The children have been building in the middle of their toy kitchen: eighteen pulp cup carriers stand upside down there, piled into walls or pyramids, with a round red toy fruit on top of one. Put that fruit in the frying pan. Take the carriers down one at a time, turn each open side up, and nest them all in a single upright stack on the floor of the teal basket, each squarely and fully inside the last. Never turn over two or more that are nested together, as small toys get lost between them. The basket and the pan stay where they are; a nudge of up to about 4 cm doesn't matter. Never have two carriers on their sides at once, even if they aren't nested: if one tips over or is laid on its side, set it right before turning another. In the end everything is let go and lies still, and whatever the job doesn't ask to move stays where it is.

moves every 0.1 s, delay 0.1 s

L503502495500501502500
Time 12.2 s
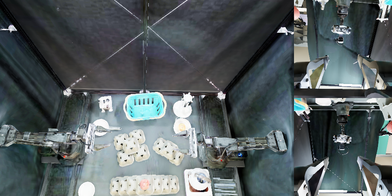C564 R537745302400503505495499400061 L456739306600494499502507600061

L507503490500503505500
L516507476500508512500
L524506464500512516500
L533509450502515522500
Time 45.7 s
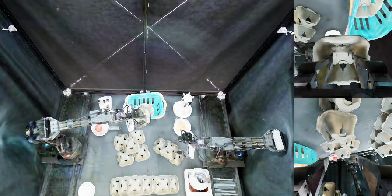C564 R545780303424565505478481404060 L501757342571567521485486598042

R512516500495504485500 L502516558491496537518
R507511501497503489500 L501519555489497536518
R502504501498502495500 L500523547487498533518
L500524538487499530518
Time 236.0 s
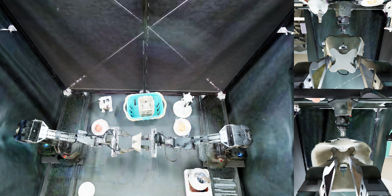C564 R487755305400502505495499400029 L486755303600499496504501600055

R500500500500500500525
R500500500500500500520
R500500500500500500520
R500500500500500500520
R500500500500500500520 L500499500500500500514
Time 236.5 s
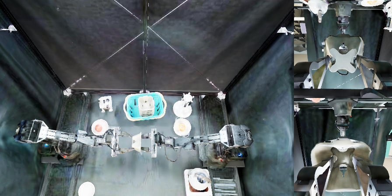C564 R487755305400502505495499400040 L486755303600499496504501600054

R500500500500500500520 L499500500500500500507
R506500503500501500520 L495499500500500500506
R512500506500502499520 L490499500
R521499520504505493520 L476496501
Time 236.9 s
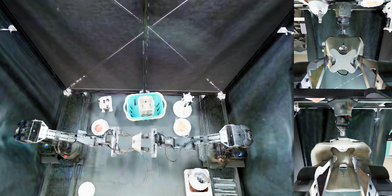C564 R487754305400502505495499400040 L485755303600499496504501600060

R527498532507507487520 L464495501
R527500550510510478520 L455490502
R525501561512512471520 L452487503
R520500566512512467520 L459485503
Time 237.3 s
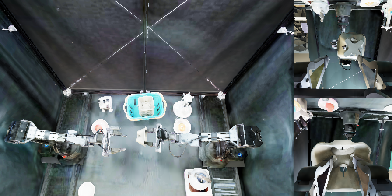C564 R495754315403520513489508401040 L473752304600499496504501600060

R516496566511510465520 L467485503500499501500
R512498565507507464520 L479489504
R510499564503506463520 L487493504
R508503563499504462520 L495498503
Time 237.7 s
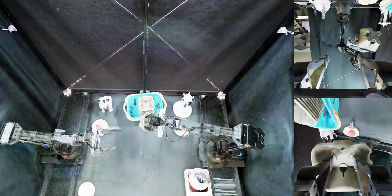C564 R500755337421555526487527405041 L462747304600498496504501600060

R507504561498502461520 L499500502
R507505560495499462520 L501500503
R506508557492498463520 L501500503
R506509551489498466520 L501501502
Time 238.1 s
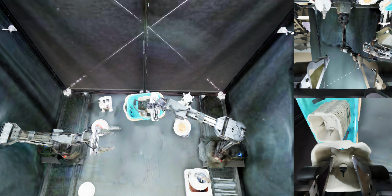C564 R501757357455586524500526404041 L461746304600499496504501600060

R506511543488498470520 L501500502
R506514533490497478520 L501501502
R507516526493498485520 L501500502
R506512516496499491519 L501500502
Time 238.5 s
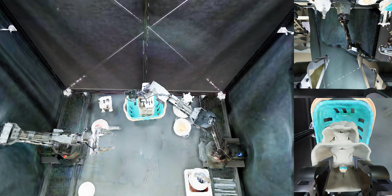C564 R502763370486598510509512401041 L461746304600499496504501600060

R505509509497499495519
R505501505499499498519
R505497504500500500519
R505494504500500501519
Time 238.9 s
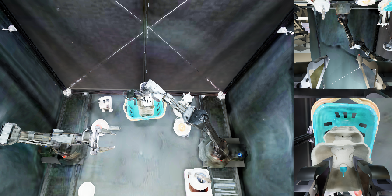C564 R502768373492600507511507401041 L461747305600499497503500600060

R505494504500500500519
R506494503500500500519
R505494503500500500519
R504494503500500501519
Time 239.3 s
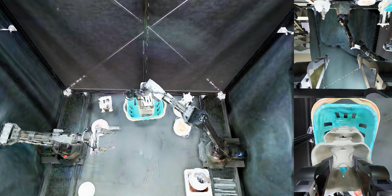C564 R502768373493600506511507401041 L461747305600500497503501600060

R503494502500500501519
R502494500501500501519
R501494499501500501519
R500496499500500500519
